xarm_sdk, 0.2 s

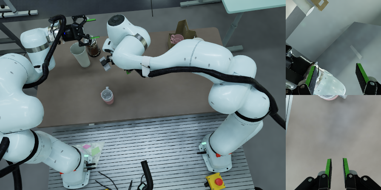R 393 55 187, -7 -2 -100, 89 45 -7, 26. L 538 177 356, 9 -100 1, 74 7 67, 76. Camera -171 10 1131, 40 -2 -92, -10 -99 -2
right.set_servo_cartesian([393.0, 55.0, 186.6, -175.9, -0.5, 116.8])
right.set_gripper_position(244)
left.set_servo_cartesian([537.7, 177.4, 356.3, 89.6, 48.3, 4.9])
left.set_gripper_position(725)

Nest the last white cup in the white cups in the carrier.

right.set_servo_cartesian([381.1, 80.5, 181.3, -175.7, 0.0, 121.1])
right.set_gripper_position(247)
left.set_servo_cartesian([537.7, 177.5, 356.3, 89.6, 48.3, 4.9])
left.set_gripper_position(720)
